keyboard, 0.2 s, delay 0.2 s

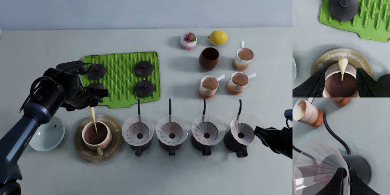R 313 746 244, -31 75 58, 83 51 -22, 6. L -218 700 332, -4 97 23, 98 0 18, 41. Camera 862, -4 90 44, 100 4 0

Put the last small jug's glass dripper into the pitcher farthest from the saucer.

R> x6 L> x1
